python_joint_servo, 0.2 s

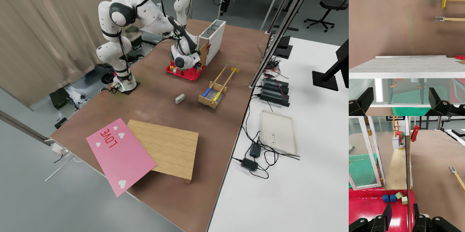R joints -14 22 40 -128 84 140 -138, 482 -135 165, 3 86 -51, 100 -3 0, 38. L joints 1 2 -27 -99 1 100 -23, 520 291 402, 0 1 -100, -4 -100 -1, 87. Camera 846 -1158 864, -30 51 -81, 87 48 -2
right.servo_j([-0.243, 0.383, 0.694, -2.243, 1.460, 2.449, -2.414])
right.gripper.move(0.038)
left.servo_j([0.011, 0.029, -0.471, -1.734, 0.025, 1.747, -0.401])
left.gripper.move(0.087)

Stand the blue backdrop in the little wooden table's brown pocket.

right.servo_j([-0.196, 0.253, 0.690, -2.240, 1.259, 2.502, -2.114])
left.gripper.move(0.088)
